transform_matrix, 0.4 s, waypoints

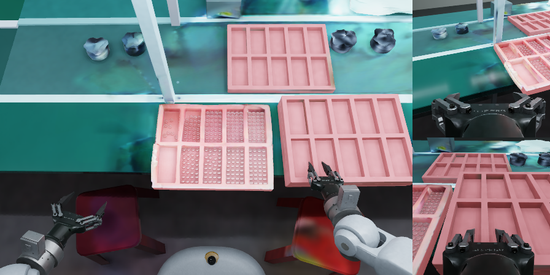R 425 -339 86, 79 2 -62, 2 -100 0, 40. L 298 353 152, 77 -19 -60, -26 -96 -3, 102. Camera 157 -12 1016, 36 3 -93, 2 -100 -3
right matrix: 0.618 0.023 0.786 0.425 0.012 -1.000 0.020 -0.339 0.786 -0.003 -0.618 0.086; gripper: 0.040
left matrix: 0.577 -0.261 0.774 0.298 -0.180 -0.965 -0.192 0.353 0.796 -0.028 -0.604 0.152; gripper: 0.102

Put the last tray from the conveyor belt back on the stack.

right matrix: 0.615 0.021 0.788 0.426 0.009 -1.000 0.020 -0.338 0.789 -0.005 -0.615 0.112
